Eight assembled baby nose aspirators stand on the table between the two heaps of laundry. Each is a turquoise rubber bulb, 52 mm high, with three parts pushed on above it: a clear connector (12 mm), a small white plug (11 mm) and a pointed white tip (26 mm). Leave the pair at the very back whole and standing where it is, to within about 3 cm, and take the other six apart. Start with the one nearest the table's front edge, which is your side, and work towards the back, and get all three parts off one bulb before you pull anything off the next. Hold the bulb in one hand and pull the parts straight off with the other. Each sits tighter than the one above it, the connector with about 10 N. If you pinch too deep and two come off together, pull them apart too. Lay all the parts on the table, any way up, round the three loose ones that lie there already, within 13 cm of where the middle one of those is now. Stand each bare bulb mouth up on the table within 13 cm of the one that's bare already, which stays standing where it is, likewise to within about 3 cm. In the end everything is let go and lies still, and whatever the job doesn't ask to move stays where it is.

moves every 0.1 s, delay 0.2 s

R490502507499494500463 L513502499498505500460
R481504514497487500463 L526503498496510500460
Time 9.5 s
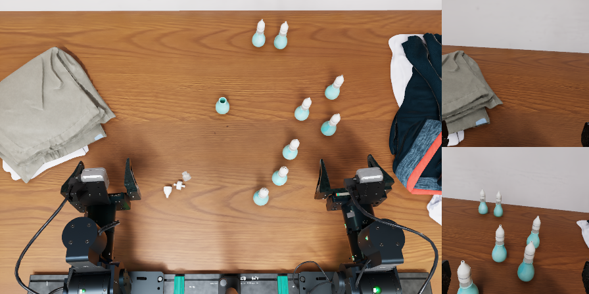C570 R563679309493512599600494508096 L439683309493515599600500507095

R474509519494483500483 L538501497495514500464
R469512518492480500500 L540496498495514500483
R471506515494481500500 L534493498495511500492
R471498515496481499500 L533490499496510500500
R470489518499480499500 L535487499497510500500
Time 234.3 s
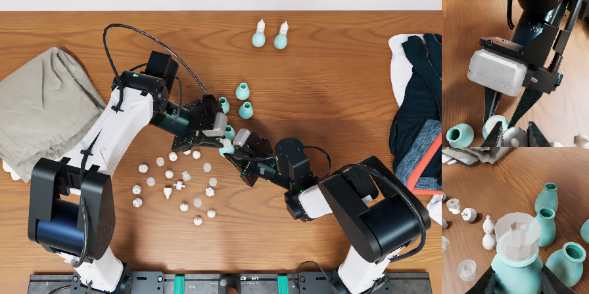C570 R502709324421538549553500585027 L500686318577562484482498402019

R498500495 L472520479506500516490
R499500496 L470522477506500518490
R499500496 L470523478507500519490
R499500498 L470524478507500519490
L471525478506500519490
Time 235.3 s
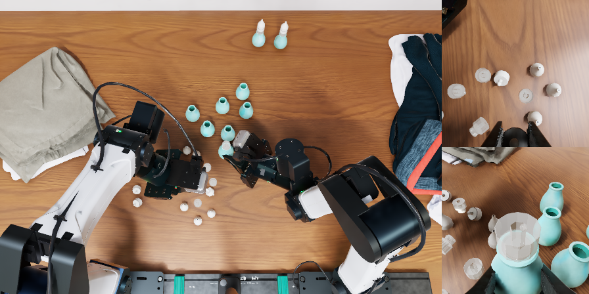C570 R502709323420538547551502586027 L481704296548587490480499402019

L474528480505498519490
L480518489504498515490
L484516494503498513490
L487517497504498512490
L487518494503498512490
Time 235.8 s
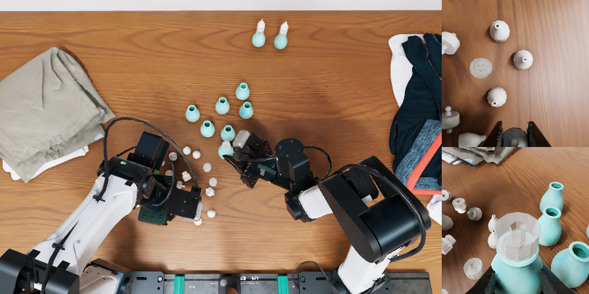C570 R502709323420538547551502586027 L475713288531595493480499402019

L487515495503498511490
L489511498503498509490
L491507500503498507490
L493506502503499506490
L494507503503499505490
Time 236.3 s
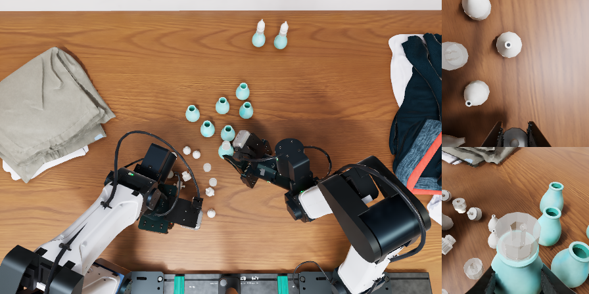C570 R502709323420538547551502586027 L472720284522597494480498402019

L495508503502499504490
L495509502501499505490
L495510501501499505490
L495508501500499505490
L494505500500499504490
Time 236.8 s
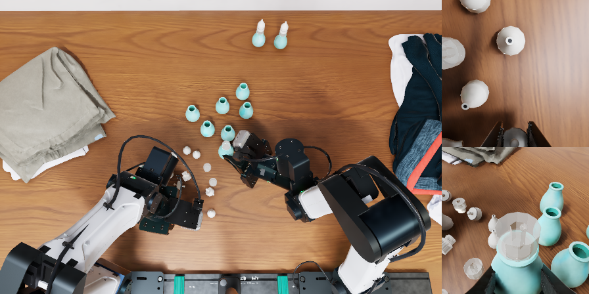C570 R502709323420538547551502586027 L472722285521598496480500402019

L495503501500499504490
L495503502501500503490
L496502502501500503490
L496502502501500503490
L496502501501500503490
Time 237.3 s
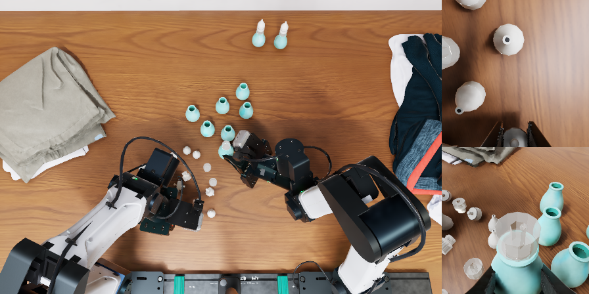C570 R502709323420538547551502586027 L471723285520598496481500402019

L497502501
hold
hold
hold
hold
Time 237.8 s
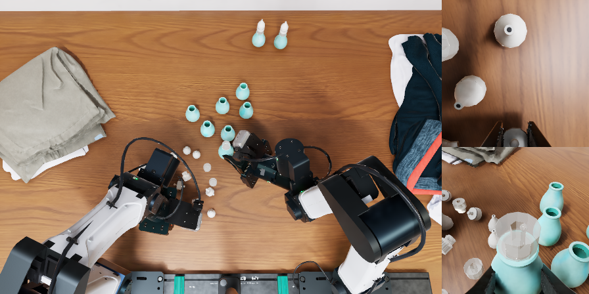C570 R502709323420538547551502586027 L470723285517598497481500402019

hold
L501500500499500500521
L501499500499500500521
L501499500500500500514
L501498501
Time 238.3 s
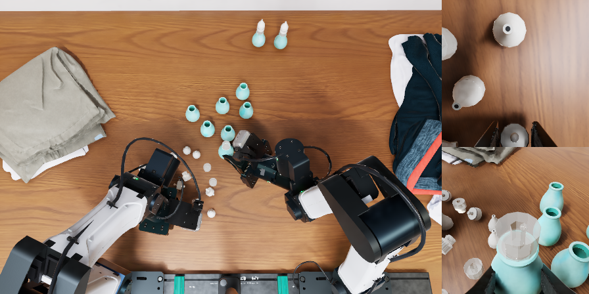C570 R502709323420538547551502586027 L470724285517599496481499402038

L501498501
L500498501
L498486502500500497500
L495474504500500494500
L499460518501500487500
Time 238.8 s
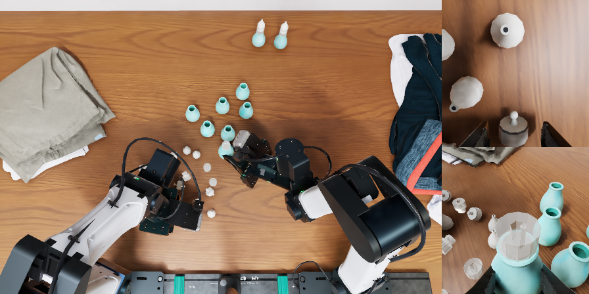C570 R502709323420538547551502586027 L470724284516599495481498402038

L505450534502501480500
L513456541502503477500
L518465542502505476500
L520474538500505478500
L522478538499504478500
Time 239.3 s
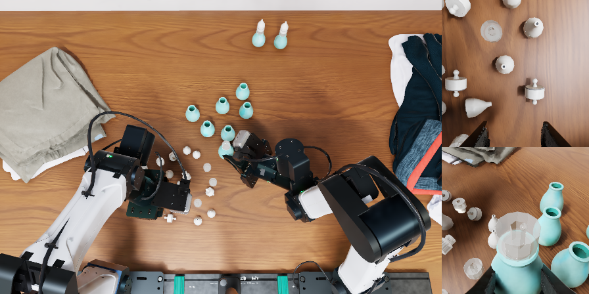C570 R502709323420538547551502586027 L469709294533594493485498401038

L524479540500503478500
L524481539500503478500
L527482538500502478500
L529483538499501478500
L529484536499501479500
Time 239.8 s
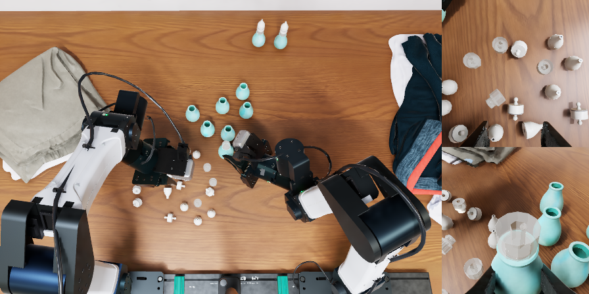C570 R502709323420538547551502586027 L477703308553584489482499402038

L534485533499501478500
L538486530498501478500
L539487527498500478500
L539488518498500480500
L535488510498499483500
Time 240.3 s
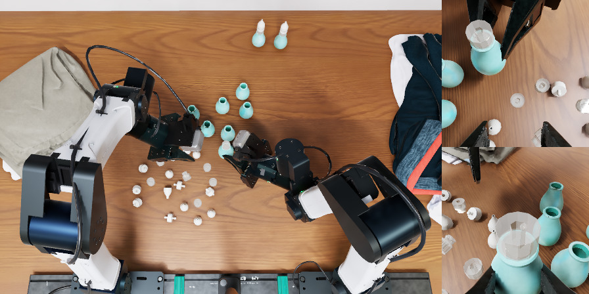C570 R502709323420538547551502586027 L489701321570570487481500402038

L530489505497499485500
L525491502496499488500
L520494500495499490500
L514497499496500492500
L511499498496500494500
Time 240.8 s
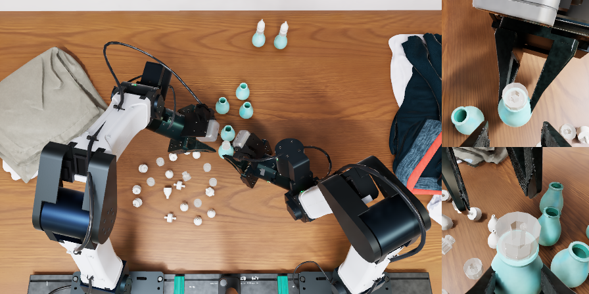C570 R502709323420538547551502586027 L499698324580559487481504402038

L510500497496500496500
L511501496497500497500
L511501496497500497500
L511502495496500497500
L508501495496499497500
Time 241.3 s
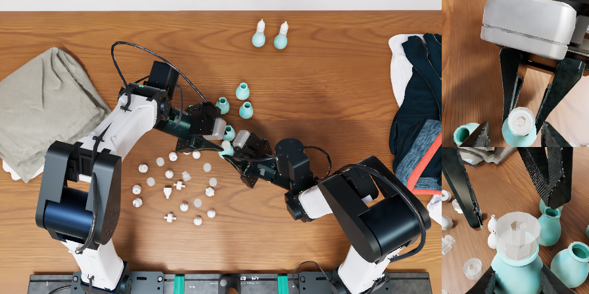C570 R502709323420538547551502586027 L503698324581557487481504402038

L505501495496499498500
L503501496497500498500
L502499497498500498500
L502499497
L502499497
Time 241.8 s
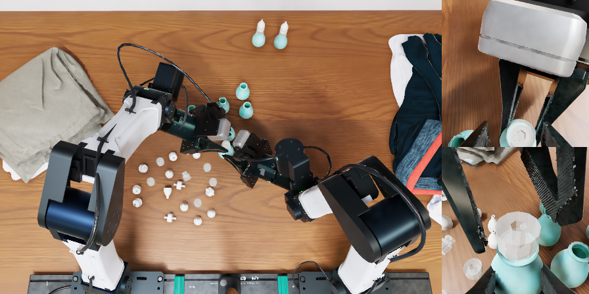C570 R502709323420538547551502586027 L505698323581557487482502402038

L502499497
L502499498
hold
hold
hold
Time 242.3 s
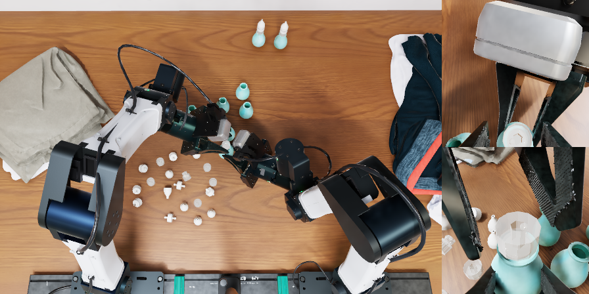C570 R502709323420538547551502586027 L505698323582555486482501402038

hold
L499500501500500500471
L500500501500500500471
L500499501500500500487
L499500501500500500492
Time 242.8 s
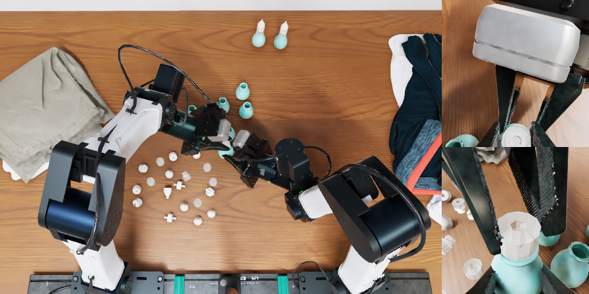C570 R502709323420538547552502586027 L506698322582555486482501402018

R502506498499500498490 L499494502501500501492
R503512497498500496490 L498489502501500502492
R504517496497500495490 L496480504503500503490
R506521497496501493490 L496471506505500504490
R509523498496502492490 L496464509508500503490
R512526498495503492490 L497460509509501501490
